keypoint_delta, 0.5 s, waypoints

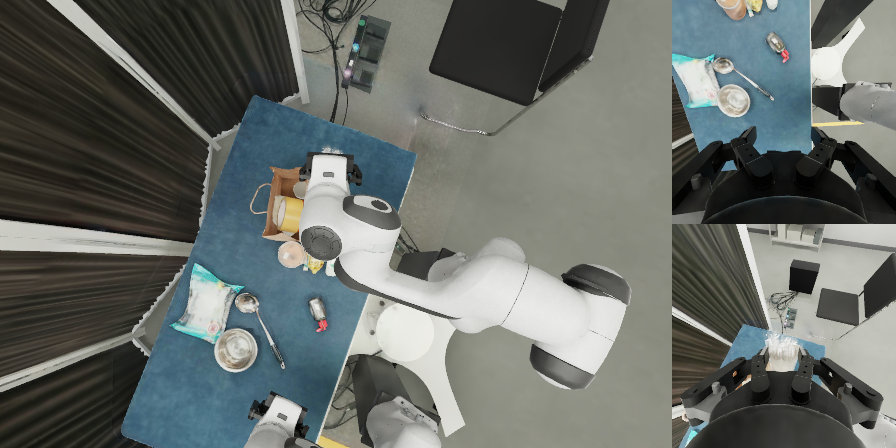R -8 974 222, 5 80 60, 100 -1 -7, 45. L -136 1113 -383, 1 100 -1, 90 -1 -43, 85. Camera 1422, 0 100 8, 100 0 0

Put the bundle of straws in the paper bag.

R387472452550437555471438558
